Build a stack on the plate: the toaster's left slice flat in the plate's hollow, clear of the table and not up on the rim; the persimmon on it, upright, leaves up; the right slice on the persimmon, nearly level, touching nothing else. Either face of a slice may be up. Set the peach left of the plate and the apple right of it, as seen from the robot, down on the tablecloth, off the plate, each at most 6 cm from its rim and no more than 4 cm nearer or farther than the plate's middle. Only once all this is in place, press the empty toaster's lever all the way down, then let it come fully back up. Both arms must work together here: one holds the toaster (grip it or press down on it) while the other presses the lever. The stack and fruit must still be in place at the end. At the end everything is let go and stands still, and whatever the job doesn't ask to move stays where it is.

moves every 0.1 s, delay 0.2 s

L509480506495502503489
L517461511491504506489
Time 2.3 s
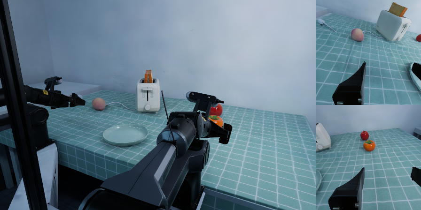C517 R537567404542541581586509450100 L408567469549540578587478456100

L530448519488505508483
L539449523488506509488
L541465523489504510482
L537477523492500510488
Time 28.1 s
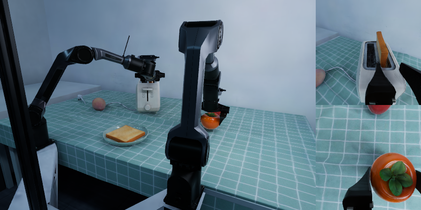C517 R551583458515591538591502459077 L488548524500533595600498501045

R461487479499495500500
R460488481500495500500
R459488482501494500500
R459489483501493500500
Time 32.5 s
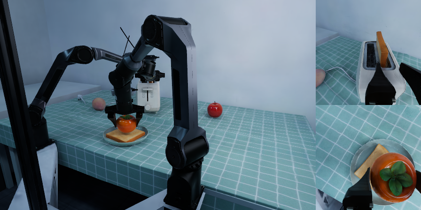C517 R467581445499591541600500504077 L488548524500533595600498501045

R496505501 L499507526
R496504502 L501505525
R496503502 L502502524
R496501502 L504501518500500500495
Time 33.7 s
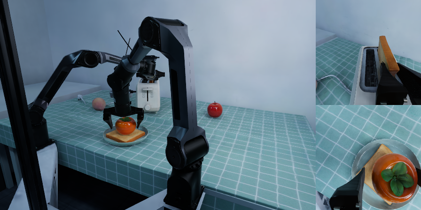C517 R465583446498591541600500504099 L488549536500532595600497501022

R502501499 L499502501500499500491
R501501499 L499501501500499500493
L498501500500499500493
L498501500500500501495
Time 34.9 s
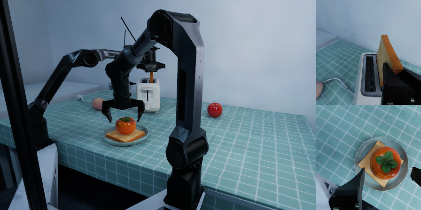C517 R467571437499591541600499504099 L488534536501535594600497500014

R531482477501503500500 L497471488494509490500
R536483485501504501500 L498476486493511489500
R538484490501503501500 L499480485492512489500
R541487499501503500500 L500483484492513489500
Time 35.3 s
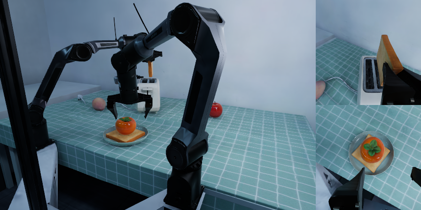C517 R475566429500591542600499502099 L486525533508541591599489496014

R542490505 L500485483492512489500
R543491510501502500500 L500487482492512488500
R529494507 L501489487495509491500
R526495511502501501500 L501490486495509490500
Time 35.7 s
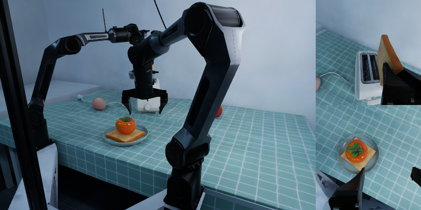C517 R489562430502591542600499498099 L484522528522549584597477488014

R529495516503501501500 L500491484495509489500
R535494521503502501500 L499490481494510488500
R524494517503501501500 L500489485496508490500
R523494520503500501500 L500490484496508489500
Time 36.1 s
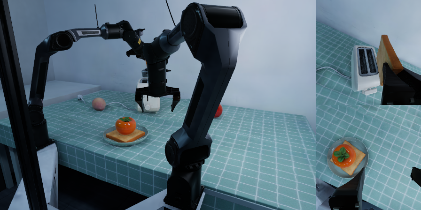C517 R501561434503591541600499495099 L483522523535554577592466483014

R526495525503501501500 L499492483495508488500
R533496529503501500500 L498493480493509486500
R523496523503501500500 L500491485496507489500
R523497524504500500500 L499491484496506488500
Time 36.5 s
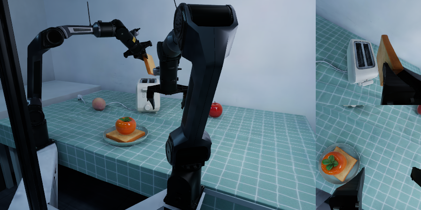C517 R510560440504591542600499493099 L481522518545556570587455480014

R526497527504501501500 L499492482496506487500
R532497532504501501500 L497494479494506485500
R523497525504501501500 L499491484496505487500
R523497525504501500500 L499492484496504487500
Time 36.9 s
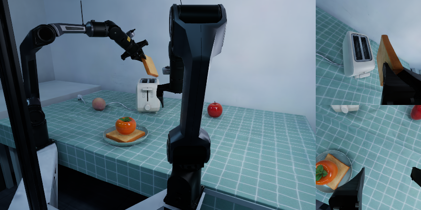C517 R519560447504590543600499492099 L480523513553556563581445480014

R527498528503502500500 L498493482496504486500
R533499533504502500500 L496495479495504485500
R524498525504502500500 L498493484497503487500
R524498526504501500500 L497493484497502487500
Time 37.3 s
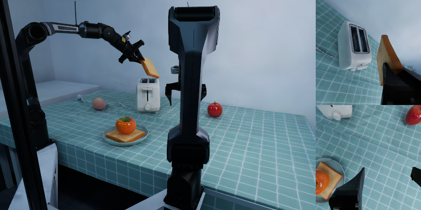C517 R527561454504590543600500491099 L478525508561554557574435483014

R526499529503502500500 L496494482497501486500
R532500534504502499500 L494496479496500484500
R523499525503502499500 L497494485498500487500
R524499525503502499500 L496495483498499487500
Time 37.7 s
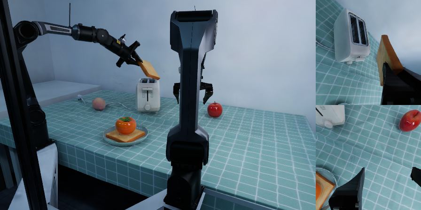C517 R534562461505590544599500490099 L476526503567551554567427486014

R527500529503502500500 L495497479497499486500
R532502533503502500500 L494500473496499484500
R523501523503502500500 L497496480497500487500
R522502523 L496497479497500486500
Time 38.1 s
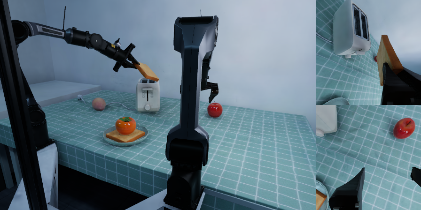C517 R542563470506589545599499488099 L474529497571547553560420491014

R524503527502502500500 L495499475497500485500
R530504533503502500500 L493503470496500483500
R522503522 L495499478498500487500
R522504522 L495499479496500487500
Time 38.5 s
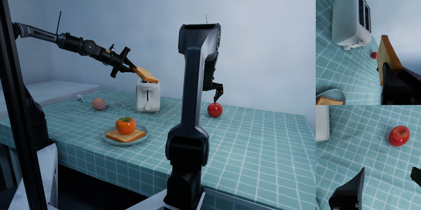C517 R550566480507588546599499486099 L471534488576541550549413497014

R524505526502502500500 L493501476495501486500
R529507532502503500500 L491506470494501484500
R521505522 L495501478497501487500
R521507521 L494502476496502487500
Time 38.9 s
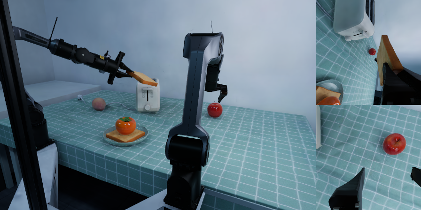C517 R558569489508588547599499485099 L468538481580536548539408505014

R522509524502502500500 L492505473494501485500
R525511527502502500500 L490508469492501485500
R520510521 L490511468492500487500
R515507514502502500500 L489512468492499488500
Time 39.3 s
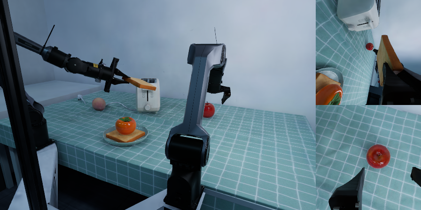C517 R563572495508588547599500484099 L466542474583532545531405510014

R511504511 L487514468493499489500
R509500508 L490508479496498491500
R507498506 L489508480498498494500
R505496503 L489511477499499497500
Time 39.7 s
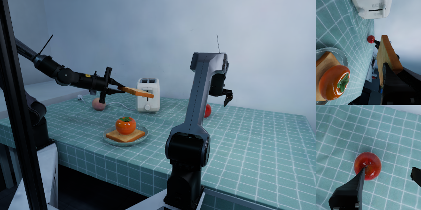C517 R567577500509588548598500483099 L462551461586529541522405522014

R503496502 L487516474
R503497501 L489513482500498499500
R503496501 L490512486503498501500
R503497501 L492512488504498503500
